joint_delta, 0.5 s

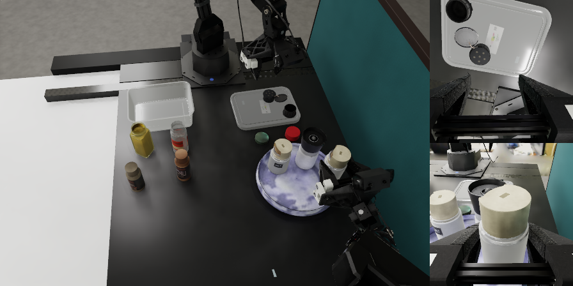R joints -52 21 34 -67 -66 31, 243 -51 115, -10 99 -11, 99 10 2, 49. L joints 33 -19 35 0 71 18, 139 249 141, 2 -4 -100, -97 -26 -1, 58. Camera -98 -466 815, 7 59 -81, 99 -12 0

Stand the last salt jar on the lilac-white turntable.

R523554475528500475457 L573544540496440658501
